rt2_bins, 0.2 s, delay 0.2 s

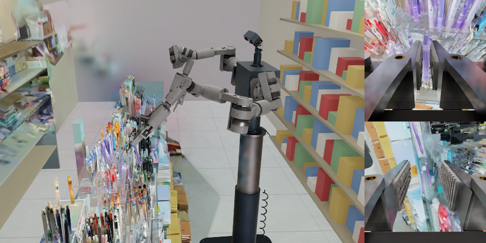R 421 -47 308, 37 -8 -92, 90 -20 38, 33. L 610 472 331, 66 4 -75, 6 -100 0, 8. Camera 556 1836 912, -10 -93 -34, -99 10 0

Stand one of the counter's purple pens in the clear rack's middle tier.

0 128 128 128 128 128 128 146 147 124 120 129 112 121 253
